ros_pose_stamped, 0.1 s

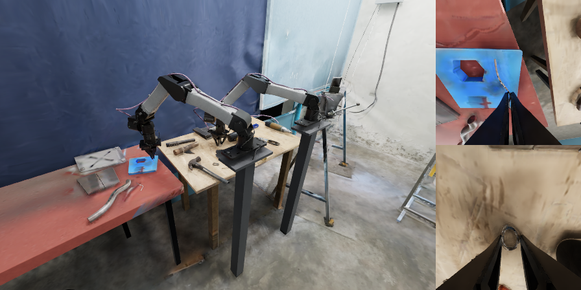R 398 62 14, 6 0 -100, 7 -100 0, 28. L 419 488 71, 0 1 -100, -40 -92 -1, 3. Camera -487 746 646, 69 -52 -50, -60 -80 0
right_pose: {position: {x: 0.3976, y: 0.0624, z: 0.0137}, orientation: {x: -0.999, y: -0.037, z: -0.032, w: 0.000}}
right_gripper: {position: 0.0284}
left_pose: {position: {x: 0.4195, y: 0.4878, z: 0.0712}, orientation: {x: -0.979, y: 0.205, z: -0.001, w: 0.007}}
left_gripper: {position: 0.0029}

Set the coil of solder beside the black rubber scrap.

right_pose: {position: {x: 0.4008, y: 0.0614, z: 0.0123}, orientation: {x: -0.999, y: -0.029, z: -0.040, w: -0.005}}
right_gripper: {position: 0.0000}
left_pose: {position: {x: 0.4127, y: 0.4888, z: 0.0544}, orientation: {x: -0.978, y: 0.208, z: 0.007, w: -0.002}}
left_gripper: {position: 0.0000}
